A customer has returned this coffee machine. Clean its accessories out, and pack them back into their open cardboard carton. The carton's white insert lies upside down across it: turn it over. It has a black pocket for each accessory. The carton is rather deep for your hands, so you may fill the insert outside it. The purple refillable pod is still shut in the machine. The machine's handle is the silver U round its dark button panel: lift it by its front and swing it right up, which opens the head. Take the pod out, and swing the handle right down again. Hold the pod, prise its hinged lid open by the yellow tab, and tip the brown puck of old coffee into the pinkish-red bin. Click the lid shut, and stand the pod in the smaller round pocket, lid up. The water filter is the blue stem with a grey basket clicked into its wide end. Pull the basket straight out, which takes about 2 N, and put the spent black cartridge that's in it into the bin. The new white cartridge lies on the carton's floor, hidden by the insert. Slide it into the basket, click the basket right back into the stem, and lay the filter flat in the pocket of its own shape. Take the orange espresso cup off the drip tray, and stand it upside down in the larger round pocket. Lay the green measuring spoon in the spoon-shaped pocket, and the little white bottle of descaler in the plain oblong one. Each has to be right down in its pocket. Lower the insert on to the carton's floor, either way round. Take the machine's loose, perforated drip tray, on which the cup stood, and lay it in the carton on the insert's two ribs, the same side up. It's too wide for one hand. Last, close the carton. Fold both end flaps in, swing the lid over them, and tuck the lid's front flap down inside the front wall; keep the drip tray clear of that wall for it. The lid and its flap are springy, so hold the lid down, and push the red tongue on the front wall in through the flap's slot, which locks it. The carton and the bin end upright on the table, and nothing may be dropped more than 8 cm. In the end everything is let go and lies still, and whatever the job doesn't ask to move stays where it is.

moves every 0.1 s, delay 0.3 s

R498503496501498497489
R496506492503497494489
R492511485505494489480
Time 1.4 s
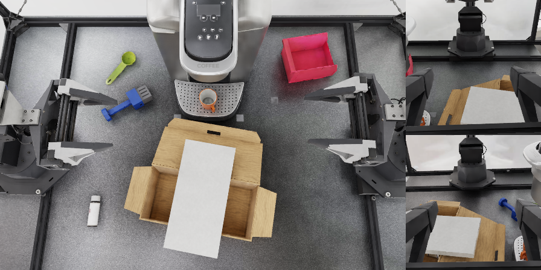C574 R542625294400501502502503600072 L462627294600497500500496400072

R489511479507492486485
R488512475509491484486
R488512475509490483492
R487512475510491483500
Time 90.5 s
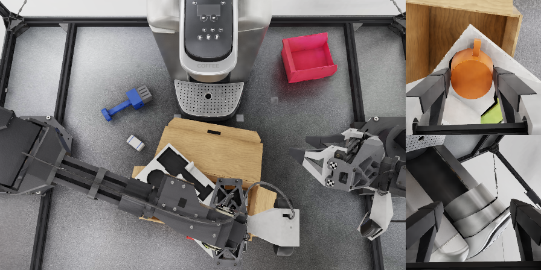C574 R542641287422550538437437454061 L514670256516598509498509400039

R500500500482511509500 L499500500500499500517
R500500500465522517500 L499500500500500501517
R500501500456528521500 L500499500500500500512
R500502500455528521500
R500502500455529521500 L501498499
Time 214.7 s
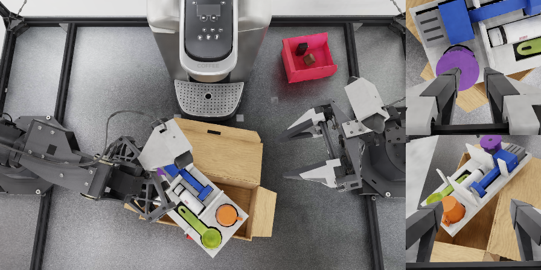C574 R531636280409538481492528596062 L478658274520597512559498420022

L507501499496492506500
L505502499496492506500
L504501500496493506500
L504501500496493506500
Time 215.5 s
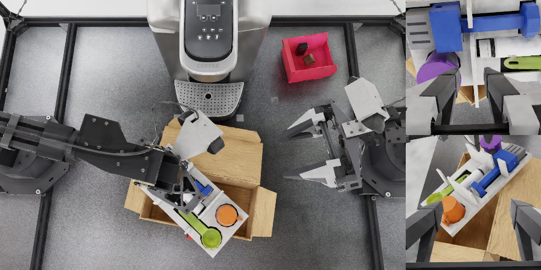C574 R531636280409538481492528596062 L484661274501600504574502432022

L499496500
L499496500
L499496500
L499496500
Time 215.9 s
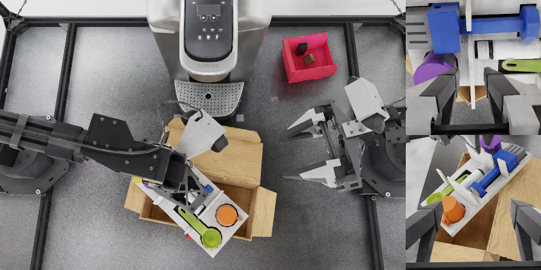C574 R531636280409538481492528596062 L484661274499600504575503433022

L499496500
L500496499
L499497500
L499497500
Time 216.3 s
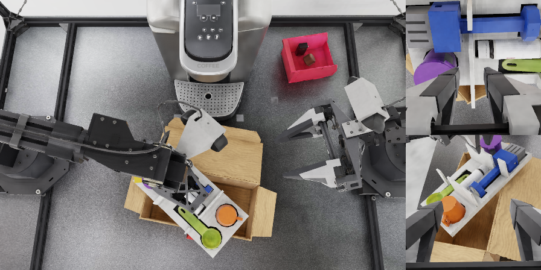C574 R531636280409538481492528596062 L484661274499600504575503434022

L500497500
hold
hold
hold
L500506500
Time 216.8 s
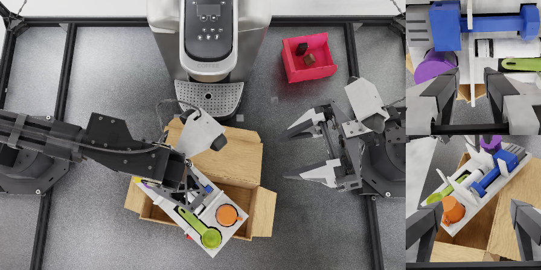C574 R531636280409538481492528596062 L484660274500600503575503434022

L500513500
L499518501
L498521501
L498522501
L497523501
L496519501500500503500
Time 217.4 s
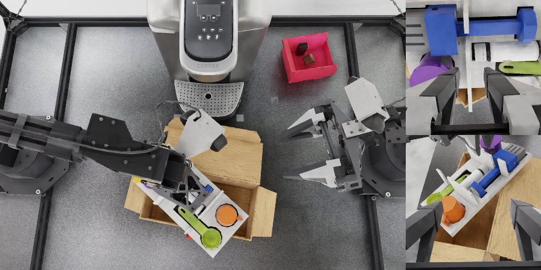C574 R531636280409538481492528596062 L485663274502600503575500434022

L496515501500500503500
L497512502500500503500
L496511502501500503500
L497511502501500503478
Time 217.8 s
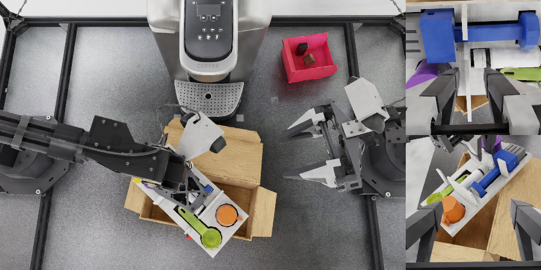C574 R531636280409538481492528596062 L485666273503600502575499434022

L497511502501501503478
L497509501500501503491
L497508500
L498508501
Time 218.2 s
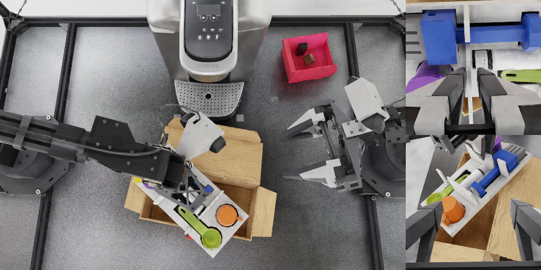C574 R531636280409538481492528596062 L485667274502600503576500435004

L498507501
L498499500
L498491501
L499489499500496503496
L502486497500492502496
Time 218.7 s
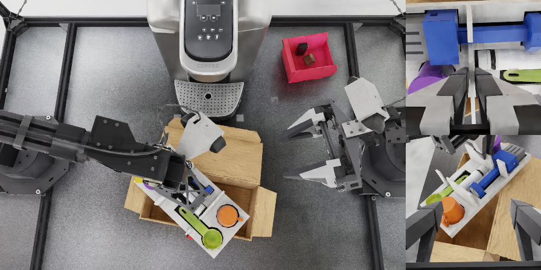C574 R531636280409538481492528596062 L485667274502600503575500434004

L505487495499489502496
L506489493499487502496
L506491492498486502496
L506491493498486502496
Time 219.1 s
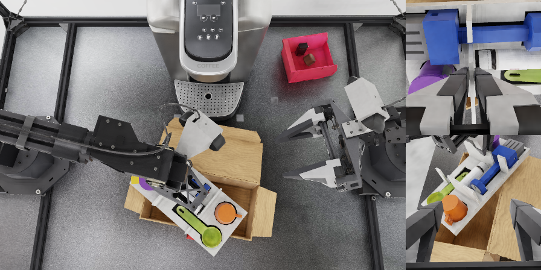C574 R531636280409538481492528596062 L483665274496600503580505441004

L506491492498487502496
L506491493499486502496
L505492493499486502496
L505491493499486502496
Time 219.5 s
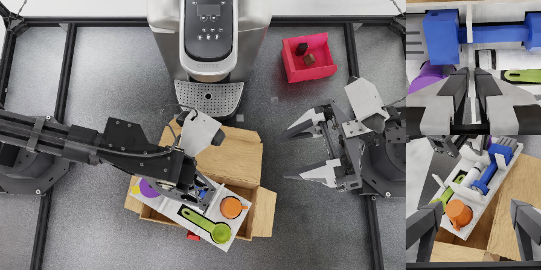C574 R531636280409538481492528596062 L484664271490600501589509455004

L505491492498487502496
L505491493498487502496
L505492494498489501496
L505492496499491501496
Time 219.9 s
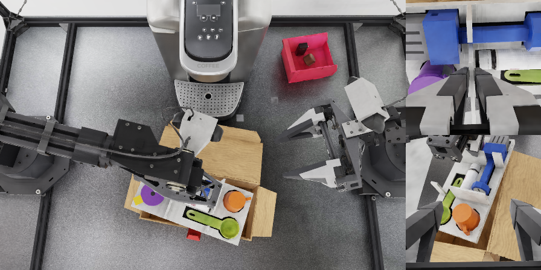C574 R531636280409538481492528596062 L485663269486599498595513472004

L504493497499495500496
L503493499
L503494499
L503494499
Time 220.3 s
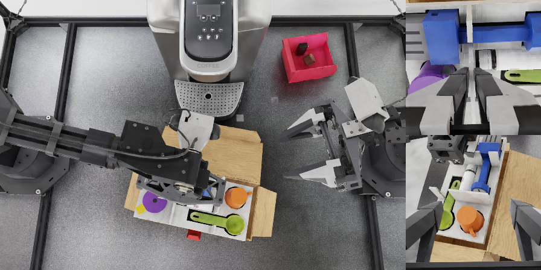C574 R531636280409538481492528596062 L486662268483598496597516482004

L503494499
L502494500
L501496500
L501497500
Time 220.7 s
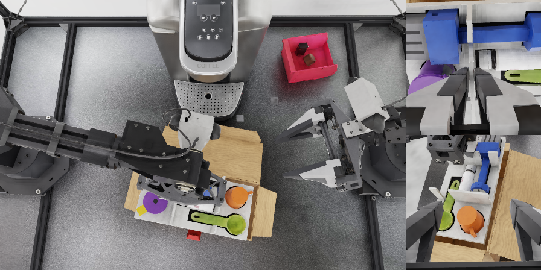C574 R531636280409538481492528596062 L486662268484599495597515482004

L500498500
hold
hold
hold
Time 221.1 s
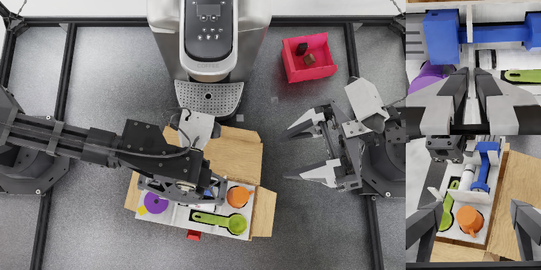C574 R531636280409538481492528596062 L486661268484599495597515483004

L502498502499499500496
L502497504498500501496
L502501504
L501507503
L501511501
L500513500
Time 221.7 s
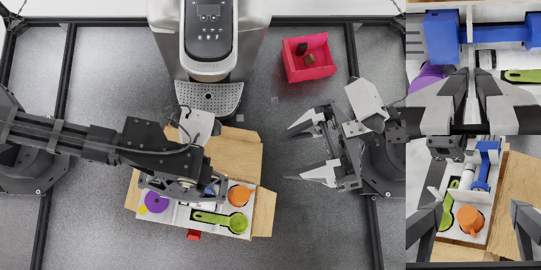C574 R531636280409538481492528596062 L487660269484599494598515484004

L498513500
L497511500
L496508500
L496508500
